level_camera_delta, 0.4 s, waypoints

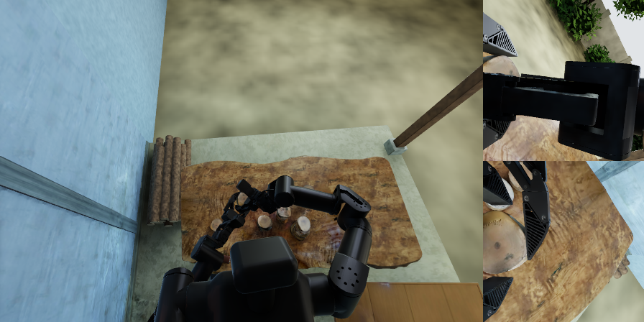R 7 1119 333, -40 86 30, 60 0 80, 87. L 18 1111 341, 45 31 84, 73 42 -54, 66. Camera 1310, 0 90 44, 100 0 0

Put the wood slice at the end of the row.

R533469477500500499501 L446547487494502492484
